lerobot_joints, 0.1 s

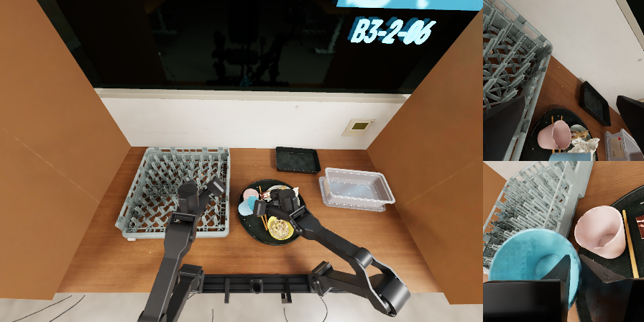R joints 32 72 35 4 -15 35, 287 -12 154, 55 65 -53, 31 -74 -60, 6. L joints -7 46 46 -23 7 -47, 298 183 283, 89 -24 -40, 13 -69 71, 86. Camera -77 79 901, 63 -2 -78, 0 -100 2
{"right_j1.pos": 32.0, "right_j2.pos": 72.2, "right_j3.pos": 35.4, "right_j4.pos": 3.5, "right_j5.pos": -15.2, "right_j6.pos": 34.9, "right_grip.pos": 7, "left_j1.pos": -7.3, "left_j2.pos": 46.4, "left_j3.pos": 45.8, "left_j4.pos": -22.7, "left_j5.pos": 7.3, "left_j6.pos": -47.2, "left_grip.pos": 100}

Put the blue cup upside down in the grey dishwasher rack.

{"right_j1.pos": 32.4, "right_j2.pos": 70.7, "right_j3.pos": 32.9, "right_j4.pos": 9.4, "right_j5.pos": -16.5, "right_j6.pos": 43.0, "right_grip.pos": 0, "left_j1.pos": -8.7, "left_j2.pos": 43.3, "left_j3.pos": 42.3, "left_j4.pos": -20.1, "left_j5.pos": 8.3, "left_j6.pos": -53.3, "left_grip.pos": 100}
